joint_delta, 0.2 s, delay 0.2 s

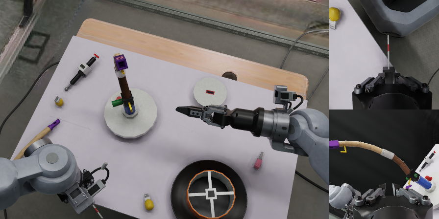R joints 2 59 -68 66 103 -21 -60, 472 95 228, -11 99 -8, 56 -1 -83, 16. L joints 59 -20 13 -121 36 14 68, 234 288 27, -1 1 -100, -85 53 1, 18. Camera 156 30 983, 37 12 -92, 32 -95 0

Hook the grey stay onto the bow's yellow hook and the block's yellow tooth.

R469309503847480660800501 L547609480398504513379482
